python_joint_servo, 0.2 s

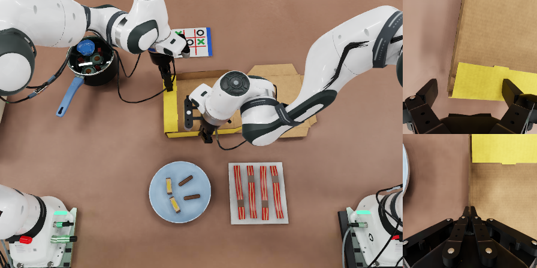R joints 15 42 43 -119 -51 157 0, 287 27 30, 2 24 -97, 100 5 3, 4. L joints -18 38 -20 -104 4 132 38, 484 152 37, -20 -5 -98, -94 -26 21, 86. Camera -108 16 1032, 36 1 -93, 0 -100 -1
right.servo_j([0.255, 0.731, 0.754, -2.084, -0.887, 2.733, 0.005])
right.gripper.move(0.004)
left.servo_j([-0.312, 0.665, -0.341, -1.819, 0.070, 2.306, 0.655])
left.gripper.move(0.086)

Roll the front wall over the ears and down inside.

right.servo_j([0.255, 0.730, 0.754, -2.083, -0.888, 2.732, 0.006])
right.gripper.move(0.000)
left.servo_j([-0.317, 0.605, -0.303, -1.952, -0.038, 2.453, 0.389])
